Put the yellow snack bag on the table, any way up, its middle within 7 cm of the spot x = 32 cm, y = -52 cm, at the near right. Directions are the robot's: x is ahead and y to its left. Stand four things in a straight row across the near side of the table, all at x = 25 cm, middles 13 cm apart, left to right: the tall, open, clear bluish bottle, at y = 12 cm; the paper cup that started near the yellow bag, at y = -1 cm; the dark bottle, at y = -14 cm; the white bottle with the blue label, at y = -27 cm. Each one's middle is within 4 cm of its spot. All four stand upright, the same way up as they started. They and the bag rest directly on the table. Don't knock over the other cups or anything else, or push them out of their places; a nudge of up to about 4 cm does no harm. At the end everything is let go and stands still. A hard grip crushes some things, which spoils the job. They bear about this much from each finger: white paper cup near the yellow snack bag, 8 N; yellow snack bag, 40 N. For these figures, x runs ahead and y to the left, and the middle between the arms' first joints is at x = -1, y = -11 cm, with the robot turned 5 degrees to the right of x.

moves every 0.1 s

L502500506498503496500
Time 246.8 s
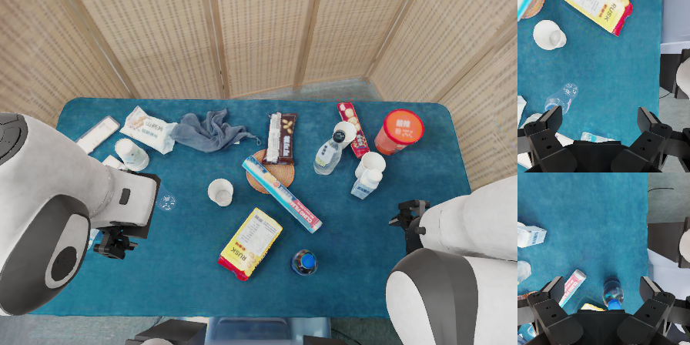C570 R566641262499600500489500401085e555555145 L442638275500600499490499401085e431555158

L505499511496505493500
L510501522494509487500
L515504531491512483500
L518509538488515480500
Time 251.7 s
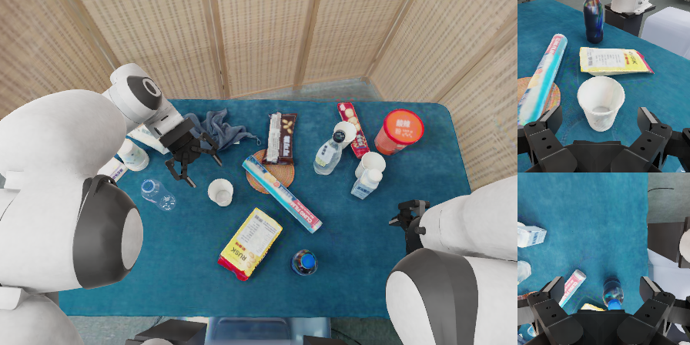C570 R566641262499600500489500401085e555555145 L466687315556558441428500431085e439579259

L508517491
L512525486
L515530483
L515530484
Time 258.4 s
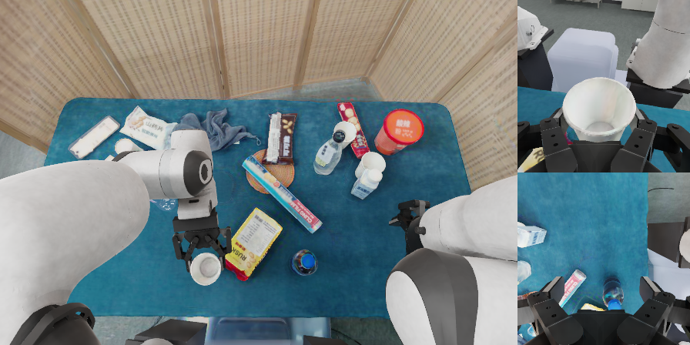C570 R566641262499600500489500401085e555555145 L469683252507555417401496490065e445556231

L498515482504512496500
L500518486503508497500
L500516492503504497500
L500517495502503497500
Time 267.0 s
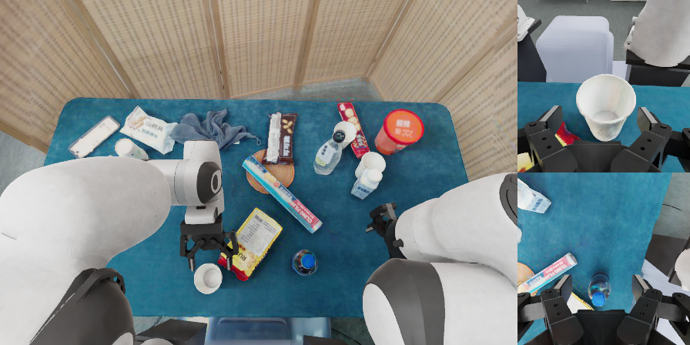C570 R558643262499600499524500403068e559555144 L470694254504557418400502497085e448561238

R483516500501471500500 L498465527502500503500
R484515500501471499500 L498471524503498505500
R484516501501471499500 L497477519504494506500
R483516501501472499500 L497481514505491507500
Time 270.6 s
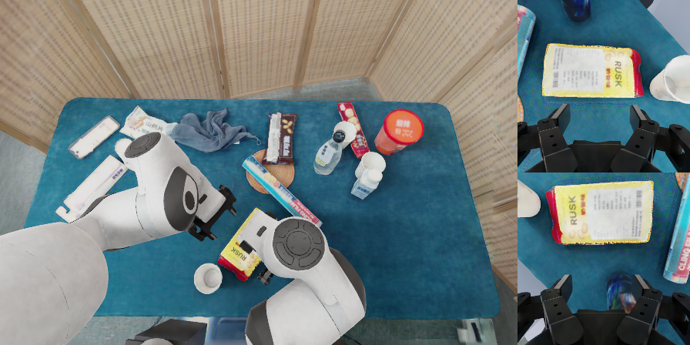C570 R513682260499600501562500578068e563547182 L478686281532591475439500421068e439548211

R498517501 L508504502
R498515501 L509505502
R499516500 L509505502
R498516499 L509505502
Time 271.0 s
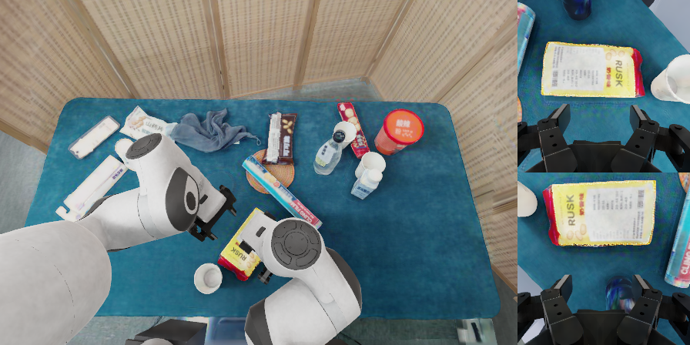C570 R513685261499600501562499579068e561547185 L478687281532591475439500420068e440549212

R498517499 L509504502
R498516499 L508504502
R498514499 L508502503
R498511498 L508501503
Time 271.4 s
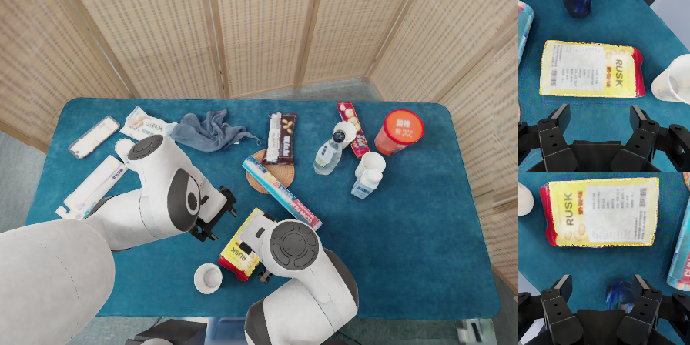C570 R513687261500600501561499579068e559547187 L478688281532591475440500420068e440549213

R498508498 L508500503
R498506498 L509500503
R498505499 L509500503
R498505499 L508500503
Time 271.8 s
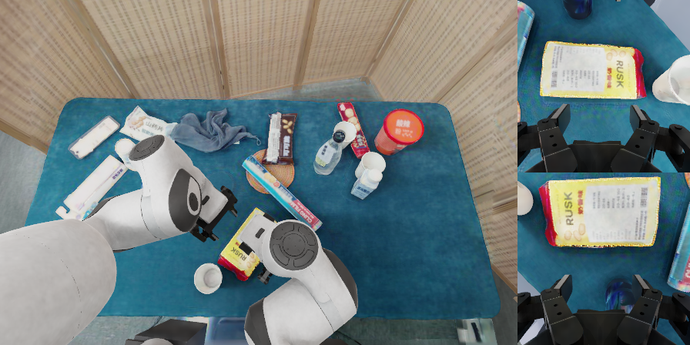C570 R513688261500600501561499579068e558547187 L479688281532591475440500420068e440549213

R498505498 L506500503
R498505498 L505500503
R498505498 L504500503
R498504498 L503500503
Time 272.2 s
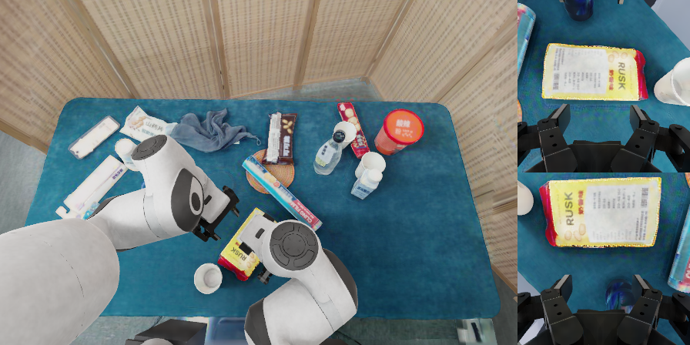C570 R513688261500600501561499579068e558547188 L480688281532591475439500420068e441549214

R499504499 L501500502
R499504499
R499504499
R498504499
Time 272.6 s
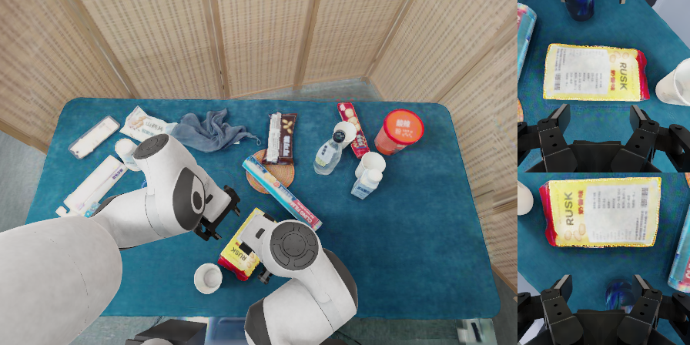C570 R513688261500600501561499579068e558547188 L481689282532591475439500421068e441549214

R498504498
R499504498
R499504499
R499503499
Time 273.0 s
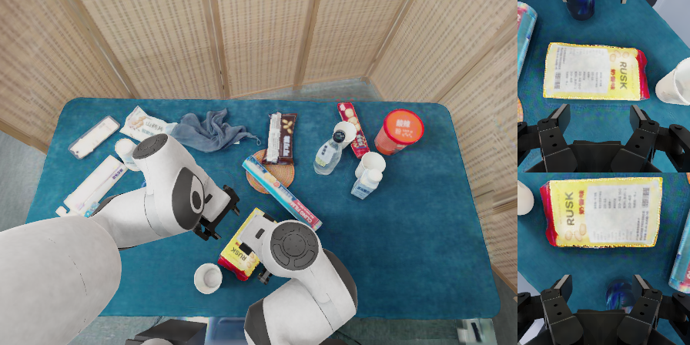C570 R513688261499600501561499579068e558547188 L480689282533591475440500420068e441549214

R499503499
R499503499
R499503499
R499503499
R499503499
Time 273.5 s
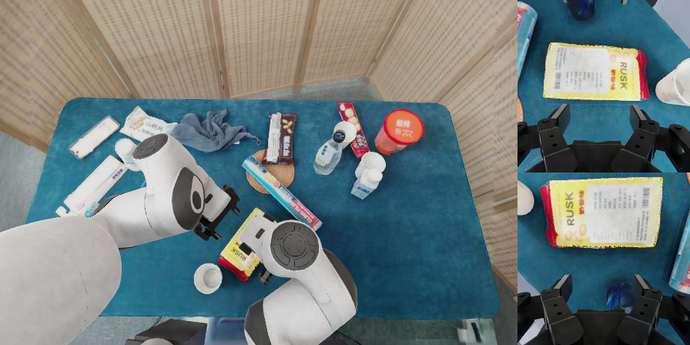C570 R512689260499600501561500579068e558547188 L480689282532591475440500420068e441549214

R499503499
R499502499
hold
hold
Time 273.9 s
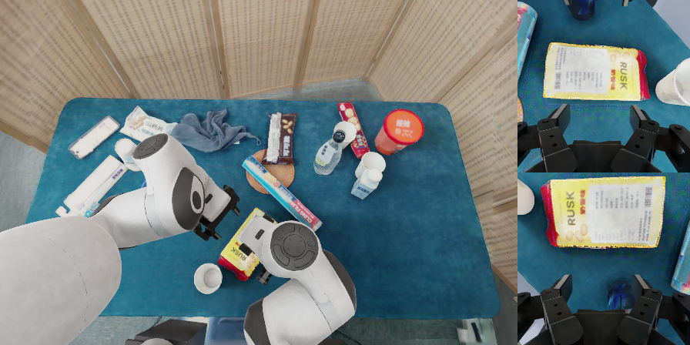C570 R512689260499600501561500580068e558547189 L480689282532591475440500420068e441549214

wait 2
R500511502 L500511501
R500522503 L499523501
R500534504 L499535502
R500542504 L500545502
